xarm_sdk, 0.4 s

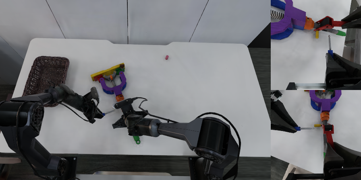R 217 24 92, 39 13 -91, 38 -93 3, 16. L 231 162 77, -17 -59 -79, -83 -35 43, 13. Camera -9 15 903, 41 -3 -91, -1 -100 3
right.set_servo_cartesian([217.0, 24.2, 92.3, 178.0, -24.0, 23.0])
right.set_gripper_position(134)
left.set_servo_cartesian([230.9, 161.8, 77.1, 151.3, -25.4, -54.0])
left.set_gripper_position(112)

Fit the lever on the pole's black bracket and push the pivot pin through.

right.set_servo_cartesian([217.8, 24.0, 90.1, 178.2, -24.2, 22.8])
right.set_gripper_position(0)
left.set_servo_cartesian([230.7, 162.0, 77.1, 151.3, -25.4, -54.0])
left.set_gripper_position(0)
